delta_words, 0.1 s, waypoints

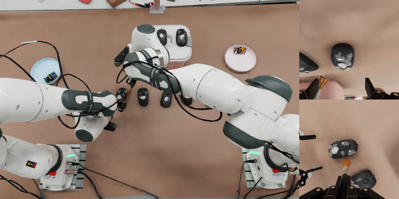R -115 910 400, -24 95 -21, 46 30 84, 14. L -211 966 339, 17 72 67, -97 1 24, 86. Camera 1053, -3 95 32, 100 3 0

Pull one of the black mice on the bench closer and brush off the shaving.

R tipaway 0 close 14 L right 2 down 17 away 1 ccw 1
